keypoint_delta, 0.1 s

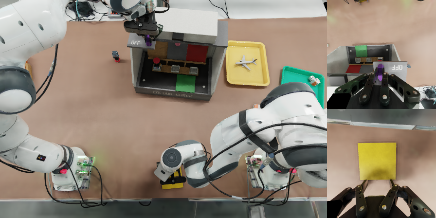R 23 1037 60, 0 100 0, -99 0 -11, 70. L -75 653 574, 1 100 1, -99 1 15, 15. Camera 1042, -1 94 35, 100 1 0

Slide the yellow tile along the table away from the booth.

R500495474496500499505500499 L499500499513500496484500501
